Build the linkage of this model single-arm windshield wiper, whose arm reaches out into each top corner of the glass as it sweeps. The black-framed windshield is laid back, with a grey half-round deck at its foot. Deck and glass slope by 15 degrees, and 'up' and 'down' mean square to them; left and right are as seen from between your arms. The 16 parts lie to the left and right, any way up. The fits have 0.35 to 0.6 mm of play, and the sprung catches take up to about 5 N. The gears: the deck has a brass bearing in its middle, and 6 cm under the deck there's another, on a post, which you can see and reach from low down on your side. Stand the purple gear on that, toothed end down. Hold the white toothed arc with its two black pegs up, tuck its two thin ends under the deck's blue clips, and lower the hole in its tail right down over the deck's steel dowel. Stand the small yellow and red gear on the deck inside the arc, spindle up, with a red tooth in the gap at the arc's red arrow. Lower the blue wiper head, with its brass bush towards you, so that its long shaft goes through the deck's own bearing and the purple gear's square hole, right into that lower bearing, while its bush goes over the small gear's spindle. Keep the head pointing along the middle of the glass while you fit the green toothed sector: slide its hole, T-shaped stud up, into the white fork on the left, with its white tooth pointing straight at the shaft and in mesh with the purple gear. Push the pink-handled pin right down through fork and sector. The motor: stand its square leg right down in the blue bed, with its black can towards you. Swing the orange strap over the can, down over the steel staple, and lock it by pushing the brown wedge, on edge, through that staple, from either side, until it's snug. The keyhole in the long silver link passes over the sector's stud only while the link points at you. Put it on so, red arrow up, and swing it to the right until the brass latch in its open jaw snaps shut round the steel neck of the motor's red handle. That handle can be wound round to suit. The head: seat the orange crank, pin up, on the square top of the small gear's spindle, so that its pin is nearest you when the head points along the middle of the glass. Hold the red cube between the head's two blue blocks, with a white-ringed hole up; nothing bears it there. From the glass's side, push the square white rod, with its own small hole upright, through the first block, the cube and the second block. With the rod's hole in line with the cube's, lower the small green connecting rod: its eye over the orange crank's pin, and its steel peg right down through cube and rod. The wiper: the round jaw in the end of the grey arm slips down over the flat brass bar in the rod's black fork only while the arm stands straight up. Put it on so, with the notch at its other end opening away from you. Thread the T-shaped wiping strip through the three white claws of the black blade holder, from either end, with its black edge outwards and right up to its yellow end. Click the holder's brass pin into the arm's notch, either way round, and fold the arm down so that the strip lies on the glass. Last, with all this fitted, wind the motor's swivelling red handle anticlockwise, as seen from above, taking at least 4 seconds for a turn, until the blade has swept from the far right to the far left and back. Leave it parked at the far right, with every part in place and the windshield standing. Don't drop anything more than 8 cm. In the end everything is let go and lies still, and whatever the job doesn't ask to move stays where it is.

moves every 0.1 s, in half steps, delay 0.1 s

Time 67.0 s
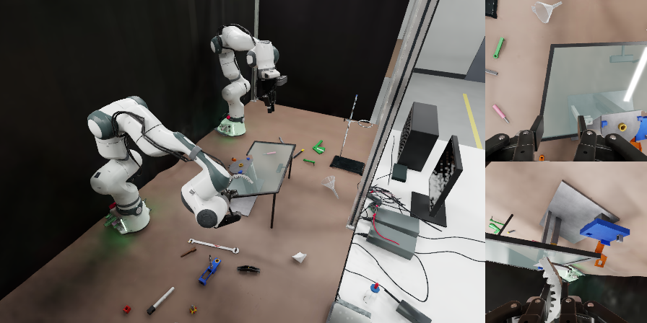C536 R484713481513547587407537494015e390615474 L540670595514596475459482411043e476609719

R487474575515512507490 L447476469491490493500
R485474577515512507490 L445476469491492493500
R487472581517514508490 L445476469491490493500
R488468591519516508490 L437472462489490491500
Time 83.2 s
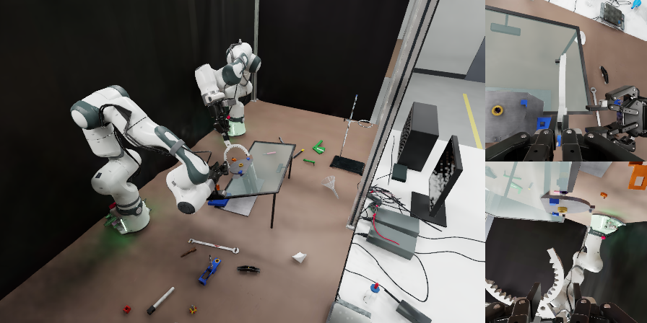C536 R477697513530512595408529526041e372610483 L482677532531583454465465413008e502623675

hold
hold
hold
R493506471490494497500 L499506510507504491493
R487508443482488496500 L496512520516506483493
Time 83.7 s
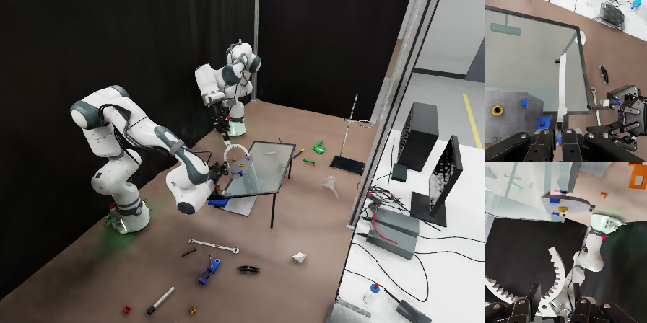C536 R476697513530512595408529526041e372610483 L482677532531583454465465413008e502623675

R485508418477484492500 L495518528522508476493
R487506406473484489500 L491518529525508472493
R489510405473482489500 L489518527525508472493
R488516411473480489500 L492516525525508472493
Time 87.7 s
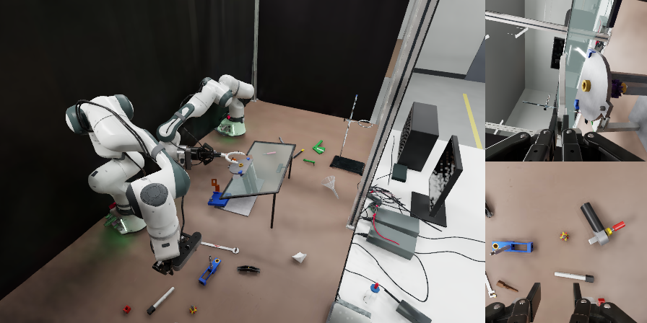C536 R445709382499600505451504413041e375612472 L470721562600500494499599483008e460665649

R513520507500492500500 L504532502523504472493
R511514507 L504510502516500479493
R510508505 L504500500509498485493
R504502502 L504494498505498490493
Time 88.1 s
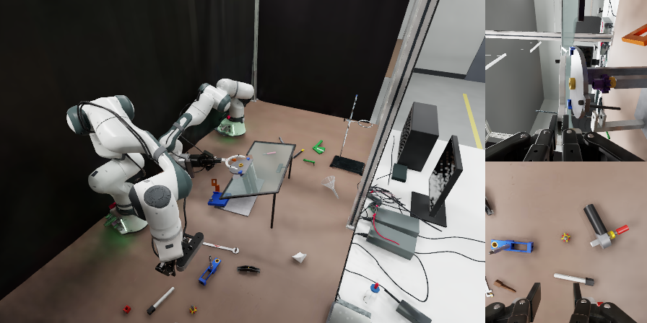C536 R446711383498600505455504411041e376612472 L470730562599490490510599493008e457673648

R502498500 L504494496505498492493
R500496498 L502494496503498492493
R500496500 L502498496503498492493
R500496500 L503500494503500492493
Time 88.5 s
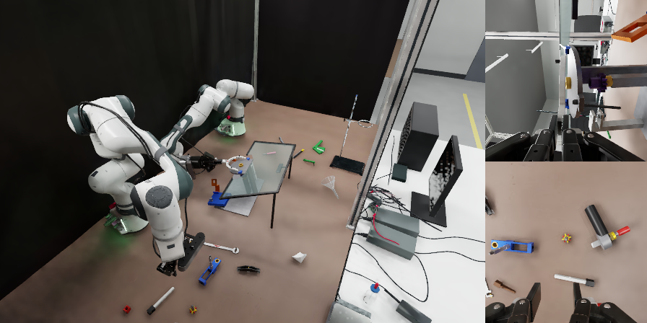C536 R447712383498600505455504411041e376612472 L471732562599489490511599494008e457675647

R500496500 L503500494503500494493
R500496500 L501498494503500494493
R500496500 L501494494
R500496500 L501492494
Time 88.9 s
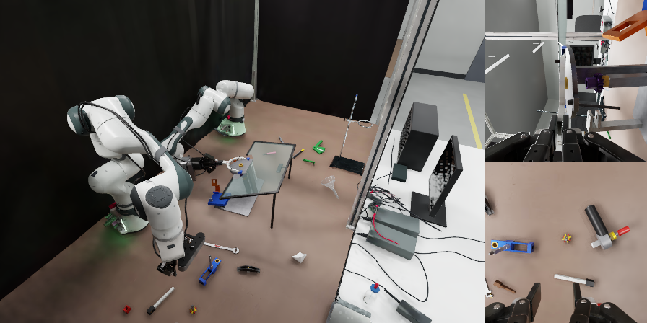C536 R447712383498600505455504411041e376612472 L472734562599488490512599495008e457676647

R500496500 L501492494
L500492496
L498492496
L498492496
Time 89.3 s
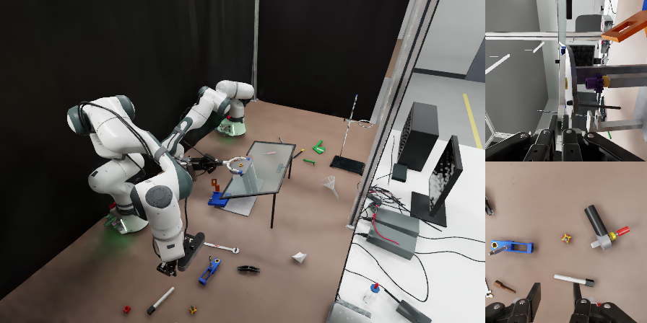C536 R447712383498600505455503411041e376612472 L472734562599487490513599495008e457677647

L496492498
L498494500
L500496500
hold
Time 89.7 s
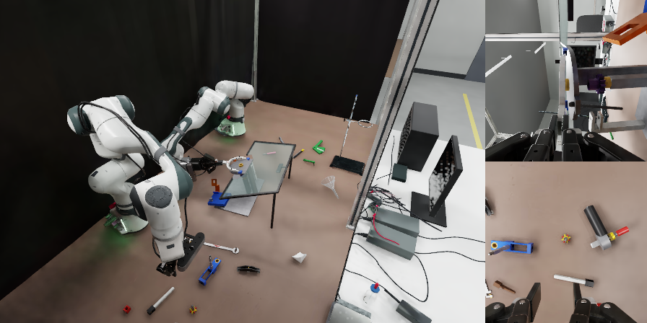C536 R447712383498600505455503411041e376612472 L472733562599486490513599496008e456677647

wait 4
L500502498
L499504494500502500493
L499504494
L498506496
L498506496
L498506496
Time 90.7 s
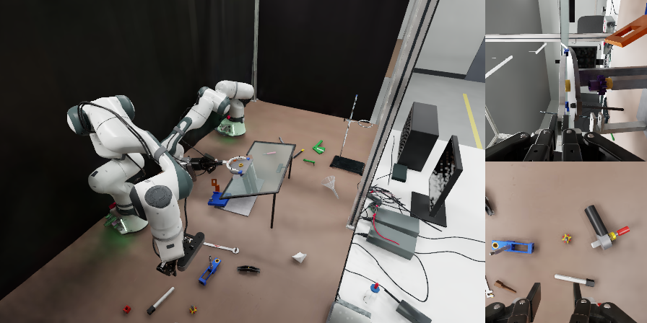C536 R447711383498600505455504411041e376612472 L472733561598486490514599496008e456677647

L498506496
L500506498
L500506498
L500504498
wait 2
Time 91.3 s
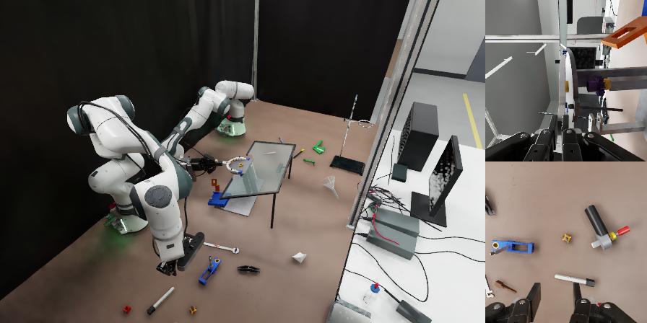C536 R447711383498600505455504411040e376612472 L472734561598486489514599496008e456677647

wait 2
L504500498
L508500497
L514500495
L516500495500500498493
L521500494
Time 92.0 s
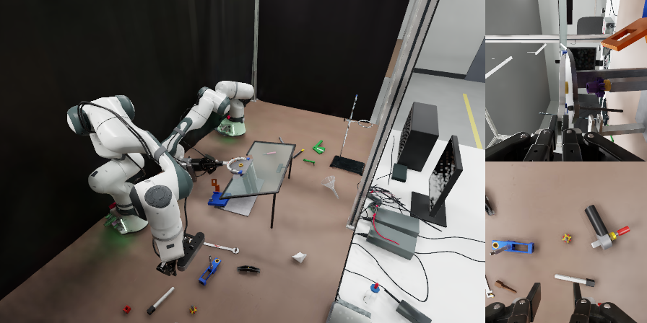C536 R447711383498600505455504411040e376612472 L473734560598486489514599495008e456678647

L521502494500500496493
L523504494
L523504494498500496493
L525504494
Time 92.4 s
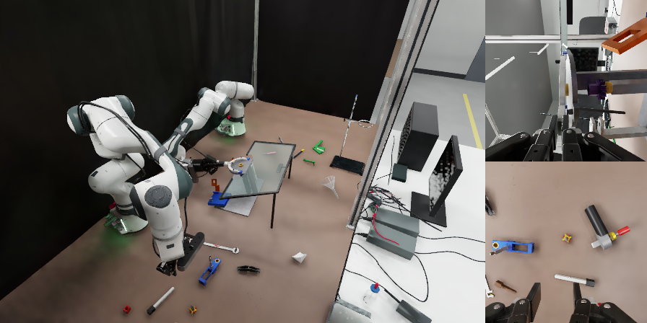C536 R447711383498600505455504411040e376612472 L475734559598484489516599495008e456678647

L525502494498500496493
L522506496497500494493
L520510496497500492493
L518514498495498489493
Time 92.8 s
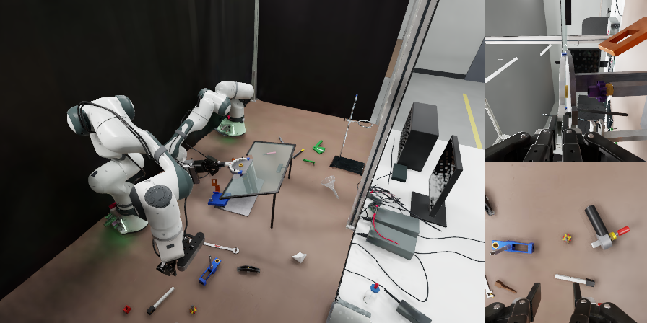C536 R447711383498600505455504411040e376612472 L476734559598482489518598495008e457679647

L516518497495498489493
L514518499493498489493
L510520499495498491493
L510516499495498493493
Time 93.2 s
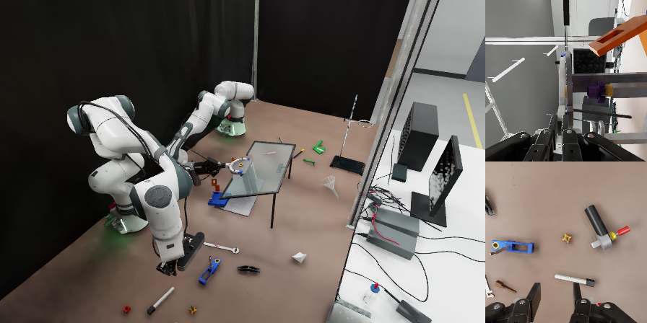C536 R447711383498600505455504411040e376612472 L476736559596476489523597493008e456683647

L510512501
L508508501
L508508501
L508508501
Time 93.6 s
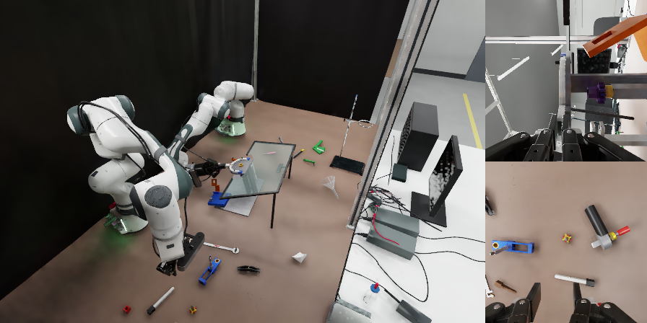C536 R447711383498600505455504411040e376612472 L476737559596473489526596492008e455686647

L508508501
L508508501
L508508501
L504504500500498502526
L500500500500498502526
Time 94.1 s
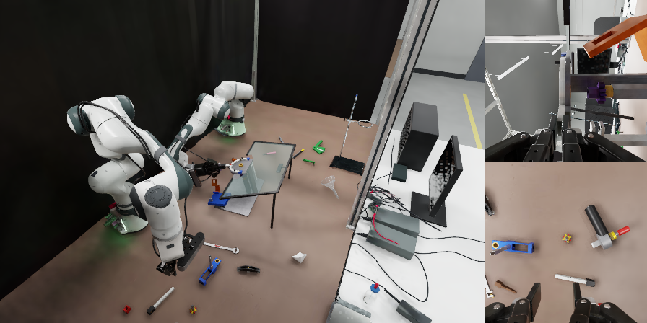C536 R447711383498600505455504411040e376612472 L476737559596473490526596492008e455687647

L486502503500498502526
L474506504500500502515
L471504505
L465506507
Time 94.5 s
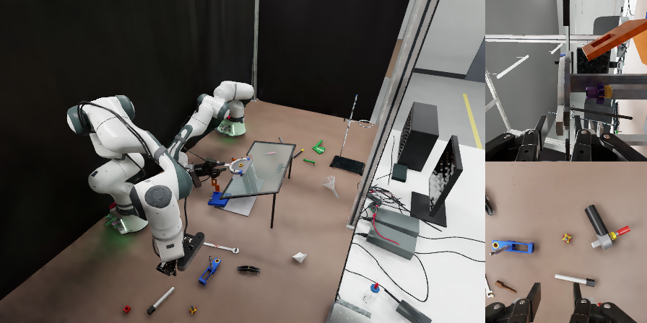C536 R447711383498600505455504411040e376612472 L475737558596474490525596491034e454688647

L465504507
L467502507
L471502507
L473500508
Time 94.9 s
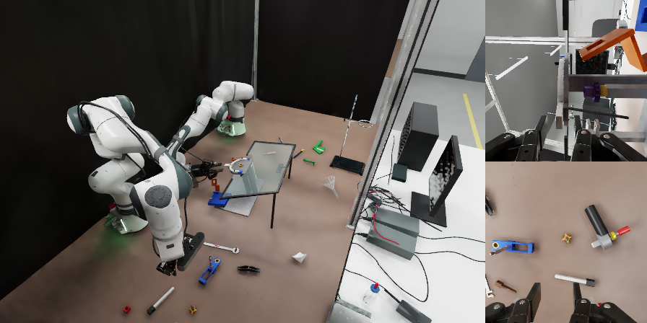C536 R447711383498600505455504411040e376612472 L471739559596475489524597491034e452690648

L475498508
L475496510
L477496510
L483494508
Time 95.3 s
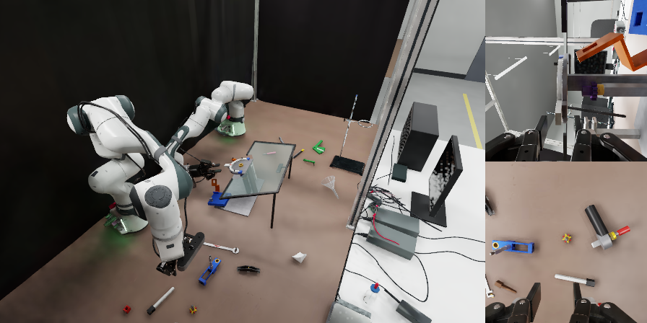C536 R447711383498600505455504411040e376612472 L468740559596475489524597491034e450693649

L489492507
L493490505
L493488505
L493490505
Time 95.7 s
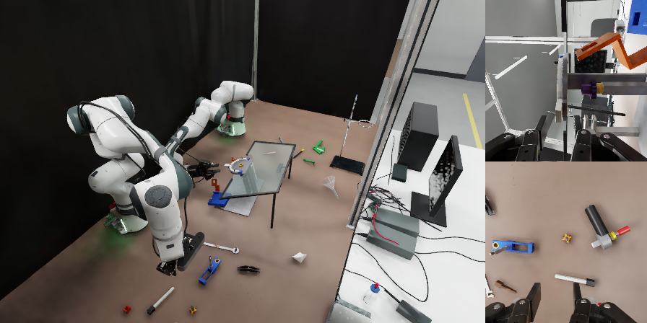C536 R447711383498600505455504411040e376612472 L467740559596475490524597491034e449695650

L494494503
L496498502
hold
hold
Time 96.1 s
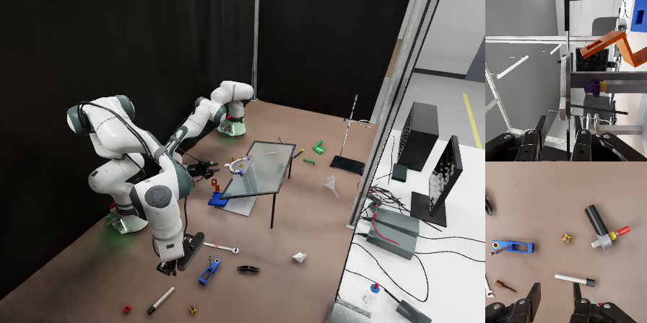C536 R447711383498600505455504411040e376612472 L466739560596474490525597492034e449695650

hold
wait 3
R502512498500510500522 L508488527497496508500
R504524496500520500522 L513476553492492517500
R507534495500528500521 L521466578490488525500
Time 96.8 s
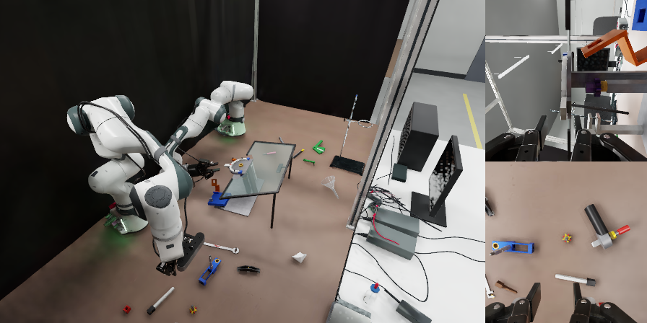C536 R447712383498600505453504412047e376612472 L467739561596474491525596491034e449693650

R509532493498524500509 L521466572489490527500
R509536489498526500500 L527454579489492529500
R513542487498528500500 L532450587487492529500
R515546485498532502500 L537450602485490531500
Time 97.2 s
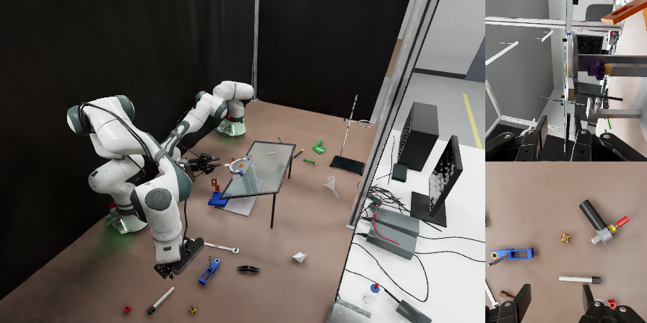C536 R447715384499600505441504419062e376612472 L468735569599484498516598488034e452683649

R513542485498524502500 L534458587488494525500
R515542485500524502500 L542456586488494525500
R517544486498528500500 L552458589487492527500
R518546484498532500500 L559460596485492531500
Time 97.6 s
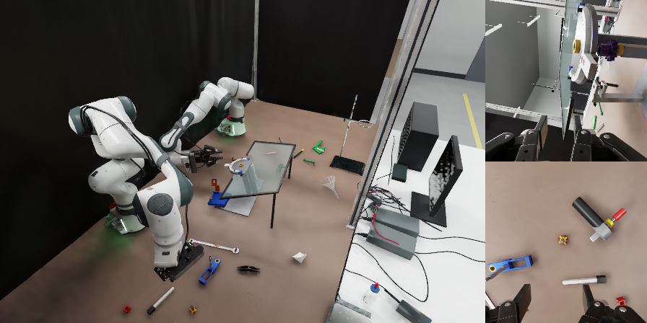C536 R447720383499600505430503429062e378613471 L472730578600495505506598483034e459667648

R515540485498524502500 L553466581485494527500
R515540487500526502500 L559462580485494527500
R517542488498528502500 L565462584483492527500
R517546486498532500500 L572464591483490529500
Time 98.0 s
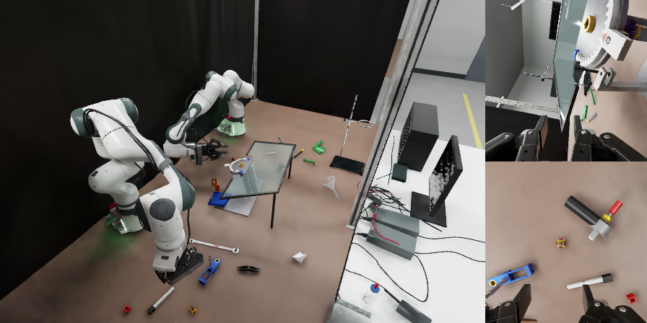C536 R448725383500600504420502440062e380613469 L480725585599507510495598479034e469654651

R515542487498524500500 L559468582486492525500
R513542487498524502500 L565468582484492525500
R513544485498528502500 L569468585484492525500
R515546485498532502500 L574470589481490526500
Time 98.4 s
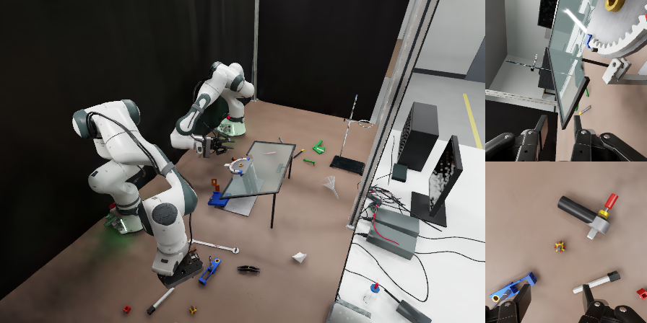C536 R449729382500600503412502452062e382614468 L489722592597519514485595474034e478641657

R513540485498524500500 L561474582484490521500
R511544485498524502500 L567472582482490520500
R511544485498528502500 L569474585482488520500
R511548485498532502500 L574478587482488524500
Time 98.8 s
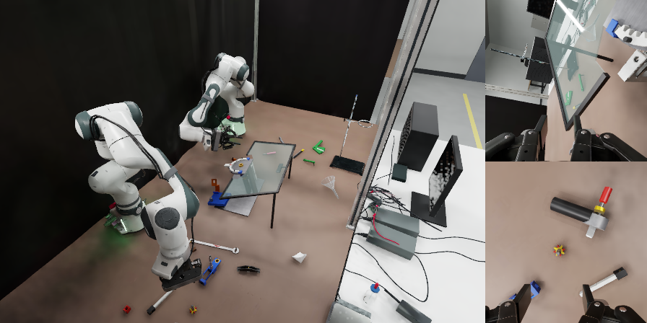C536 R450734382500600503406501465062e385615467 L499718597594530517476592468034e485630666

R511542487498524500500 L561480580484488519500
R511544487498526502500 L565478582484488519500
R511546487498528502500 L567478582486488521500
R511548487498532502500 L573480583486488523500
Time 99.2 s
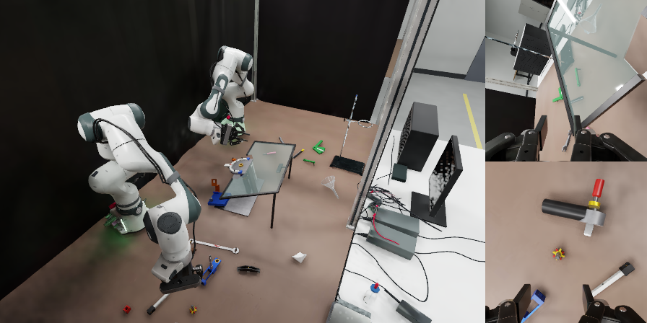C536 R451739381500600502402501480062e387617465 L510716602589540520470587461034e489621677

R509542487498524502500 L561482576488490519500
R509544487498524502500 L565482576488490519500
R509546487498528502500 L567484578488488519500
R509550487498532502500 L575488581486486521500
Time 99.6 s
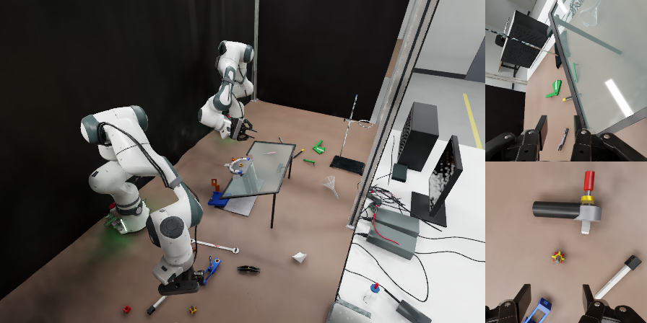C536 R452743381500600502400500494062e390618464 L521714607584550521463582456034e490615688

R507544487498524502500 L559488574488488517500
R507550487498520502500 L561490574488488519500
R507558487498518502500 L561492574486486521500
R505566488498518502500 L569494577486486523500
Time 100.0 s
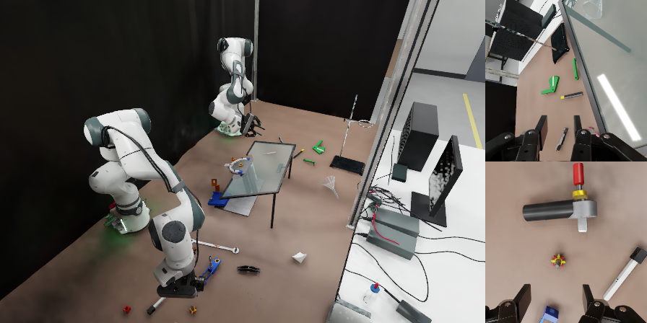C536 R452749380500600501400500508062e393620463 L532712612579557522458577451034e489611699

R505558488498514502500 L556494569488486519500
R505560488498508502500 L558496570486486519500
R505560488 L556498569486486521500
R505564490 L564500572484484523500
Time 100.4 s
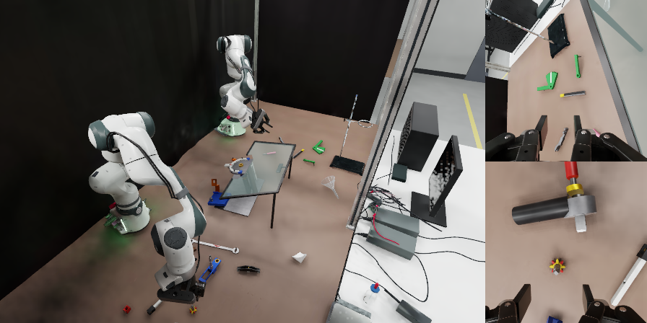C536 R452756380500600501401500515062e396622461 L544711617573565523454571447034e487609706

R505556492 L548500565486486519500
R507542493 L550500565486486521500
R507528495 L550502565486486521500
R509516493 L558502566484484523500
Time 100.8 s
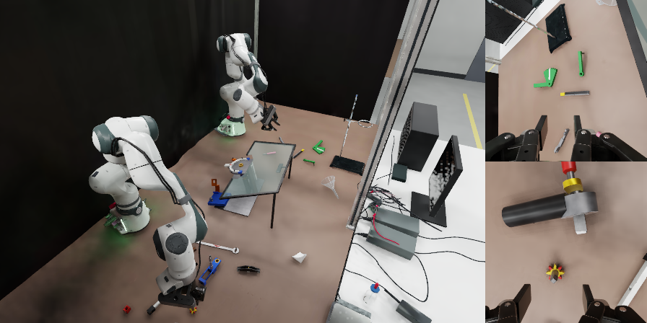C536 R452762380499600500401499516062e399624459 L556710622566572524451565442034e487608711

R509512493 L543504560484486519500
R509512493 L543504560484486521500
R509512493 L543504560484486523500
R507512493 L551504561484484525500
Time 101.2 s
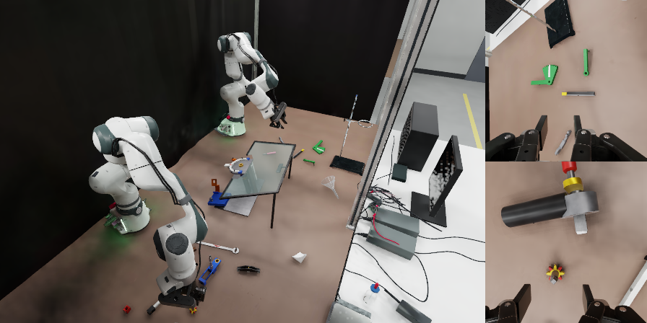C536 R452762380500600500401499517062e400625459 L567710628558578524448558437034e488608714

R507510493 L537502554484486519500
R505508492 L541502552484486519500
R505504494 L542500550482486520500
R502500496 L550500551482484524500
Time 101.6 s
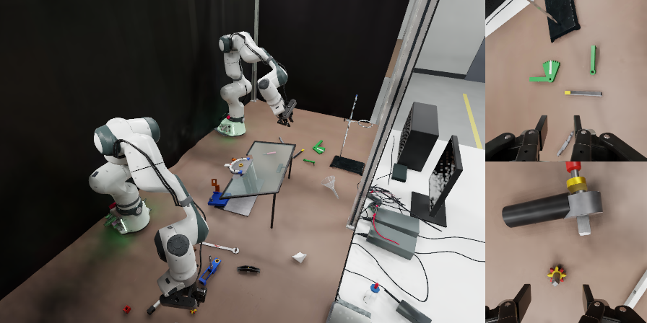C536 R452764379499600500401499515062e401626458 L578711634550583523446551433034e490608715

L538498542484486521500
L543498540484484521500
L545502538482484520500
R498498502 L553506539482484522500
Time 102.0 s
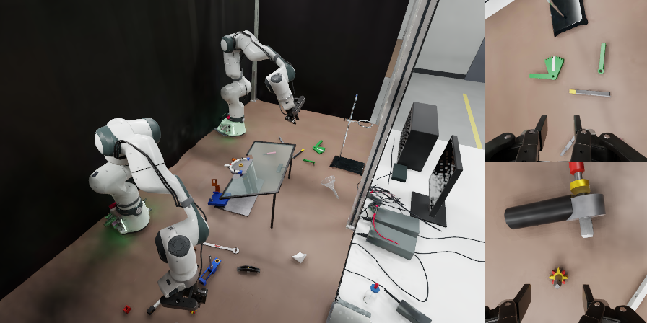C536 R453764379499600500401500515062e401626458 L588710641542588522445544429034e492608716

R498498502 L543508530484486521500
R498498502 L550512529484484521500
R498498502 L552514527484484523500
R498498502 L562516530482482524500
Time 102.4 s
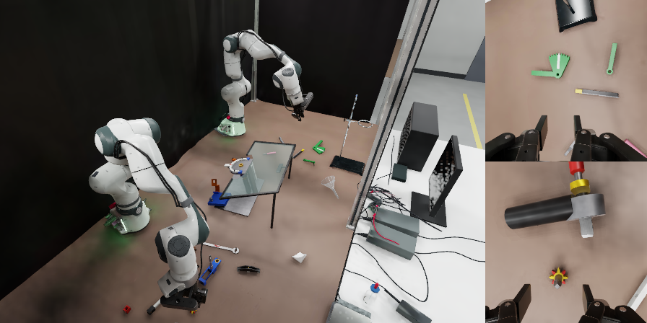C536 R453764379500600500401500515062e401626458 L597709648534592520445536425034e495608716

R498498502 L548514523484484521500
R498498502 L552514527484484521500
R498498502 L552512527484484521500
R498498502 L559510534484484525500
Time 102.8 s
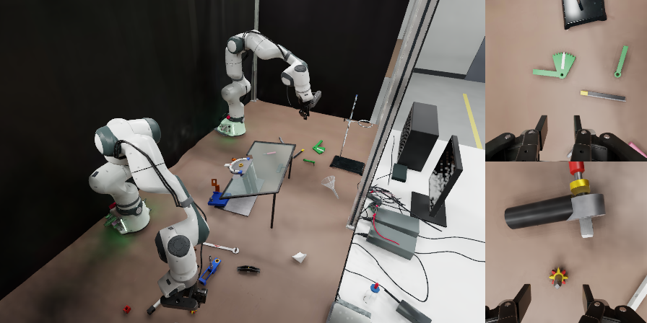C536 R453764379500600500401500515062e401626458 L607710654525595517445528421034e500609714

R498498502 L546508526486484521500
R498498502 L550508529486484521500
R498498502 L550508529486484523500
R498498502 L553508531484484523500
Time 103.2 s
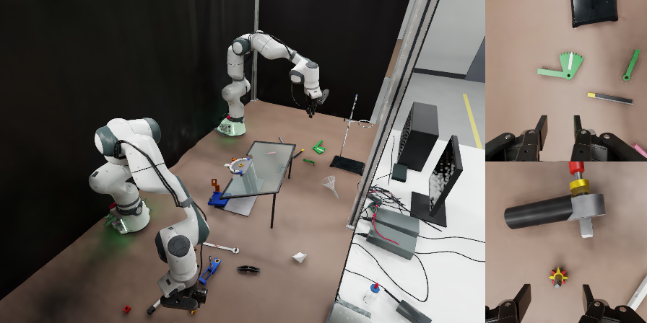C536 R453764379499600500401499515062e401626458 L617710661516598514447520418034e507610712

L546506524484484521500
L542506520486484519500
L533506513486486517500
L527504509487486515500
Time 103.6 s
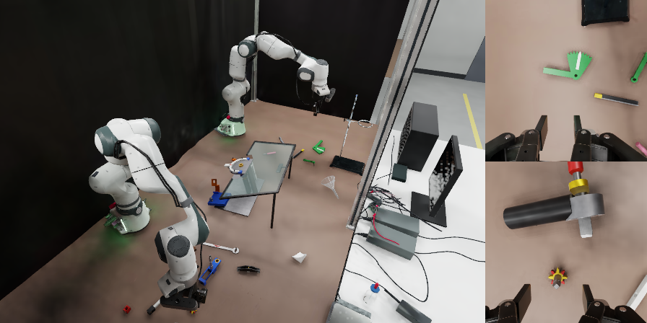C536 R453764379499600500401499515062e401626458 L625711668507599511449513415034e514612709

L524504504487488513500
L518502502487488513500
L512502499487490511500
L508502497489490511500
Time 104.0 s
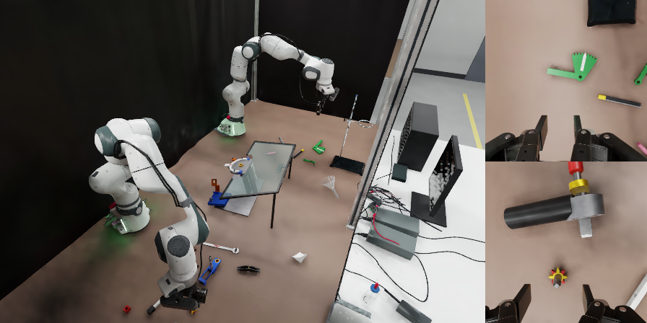C536 R453764379499600500401499515062e401626458 L630711671503600510450510414034e518614707

L506502497489490511500
L507502495487490511500
L507502495487488509500
L503502494487490507500
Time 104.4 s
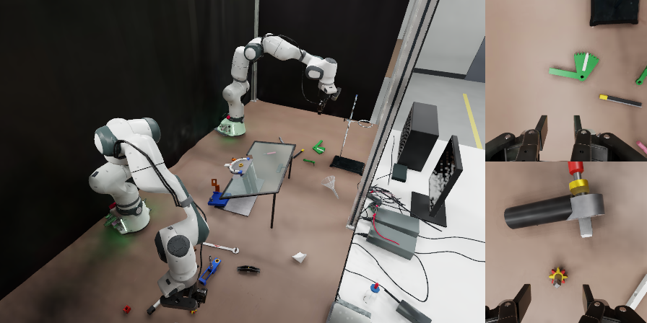C536 R453763379500600500401500515062e401626458 L633711673500600509451508413034e521616707

L497502490489490507500
L493500487489492507500
L489500485489492505500
L489500485489492505500
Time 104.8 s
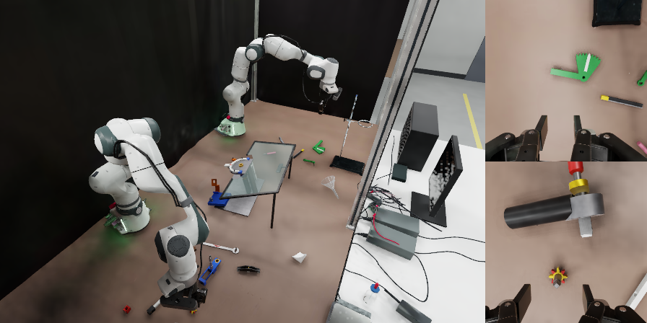C536 R453764379499600500401499515062e401626458 L634711674499600509451507413034e523616706

L489500485489492505500
L491500489491492505500
L495500493494494503500
L496500496
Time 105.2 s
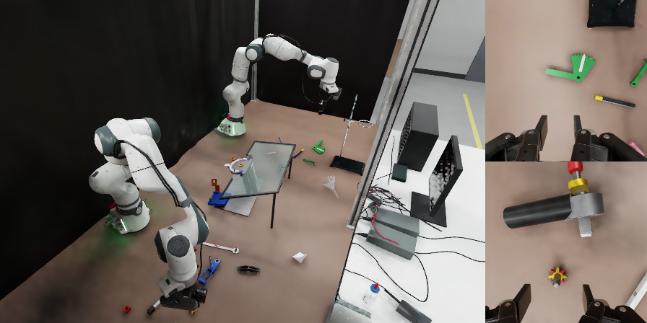C536 R453764379499600500401499515062e401626458 L633711672497600505454503411034e523616706

hold
hold
hold
hold
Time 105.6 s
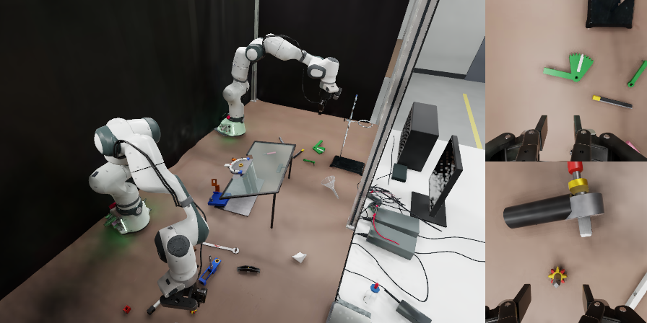C536 R453764379499600500401499515062e401626458 L633711672496600503455501411034e523616707

R502516502
R506530503
R506530503
R506534497
R507536493
R505540488
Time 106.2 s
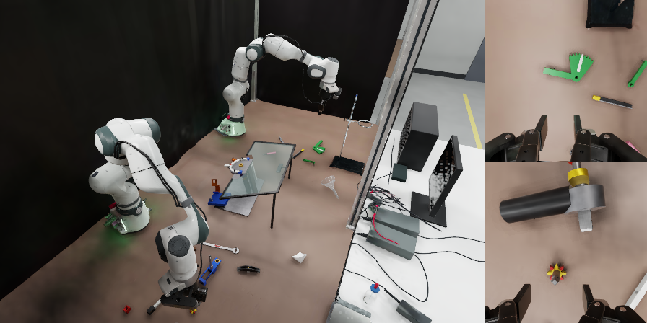C536 R453766381500600501401499515062e401626458 L633711672496600503454501411034e523616706

R505542488
R505542488
R507540489
R507534487
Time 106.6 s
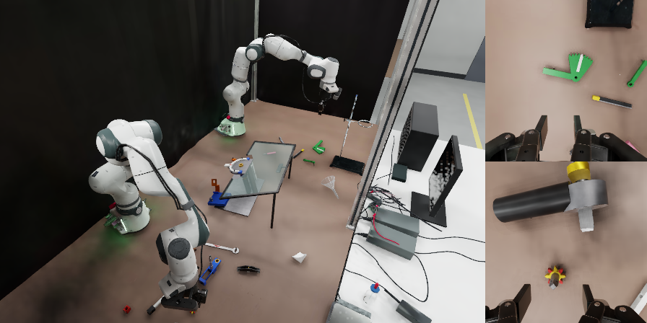C536 R452769381500600501401499515062e403628457 L633711672496600503454501411034e523616706

R507532487
R507532487
R507530487
R507526487
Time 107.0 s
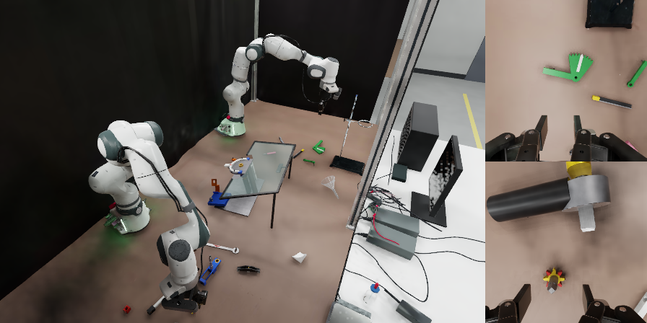C536 R452771381500600501401499515062e404629456 L633711672496600503455501411034e523616706

R509522487
R509520487
R509518487
R509516487
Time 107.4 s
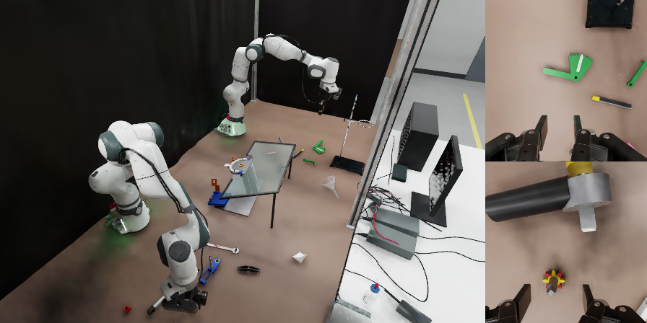C536 R452773381500600501401500515062e405629456 L633711672496600503455501411034e523616706

R507512489
R505508490
R505502494
hold
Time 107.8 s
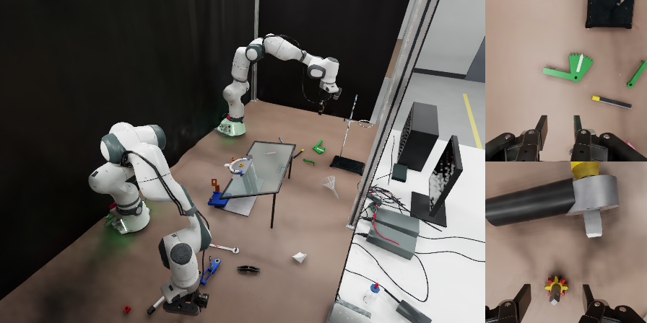C536 R453775380499600500401499515062e406631455 L633711672496600503455501411034e523616706

R500496500
R498496502
R498496504
R498496504
R498496504
R498496504
R498496504
R498496504
R498496504
R498496504
R498496504
R498496504
R497496506
R498498504
